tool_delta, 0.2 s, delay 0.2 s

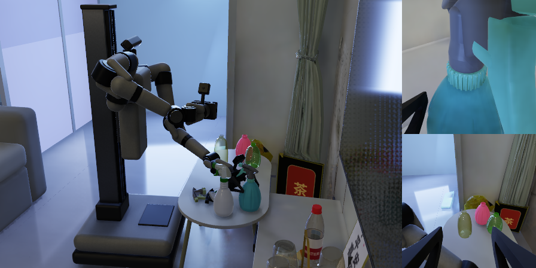R 34 467 1602, 28 13 95, 96 1 -28, 51. L 203 783 1494, 58 17 -80, -81 0 -59, 83. Camera 876, 0 34 94, 100 0 0

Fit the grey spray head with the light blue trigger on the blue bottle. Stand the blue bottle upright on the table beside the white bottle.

R500500500500500500501 L506501469500500500504
